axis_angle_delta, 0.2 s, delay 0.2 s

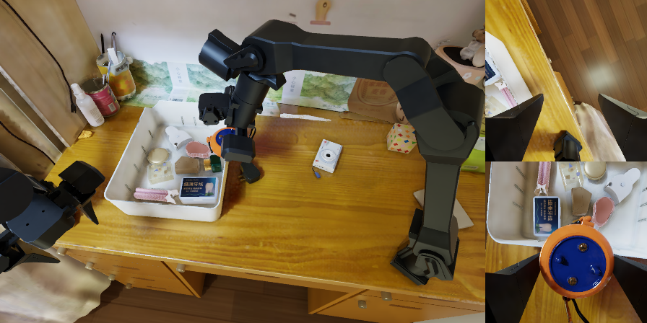R 177 14 134, -4 30 -95, 99 14 0, 78. L -80 229 164, -11 -24 -97, -91 42 0, 70. Camera -186 -62 566, 59 8 -81, 13 -99 0

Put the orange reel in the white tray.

right position: -5.8 8.6 -2.6; rotation: 0.04 -0.01 1.00 12.2; gripper: 3.7
left position: 0.0 0.0 0.0; gripper: 7.0
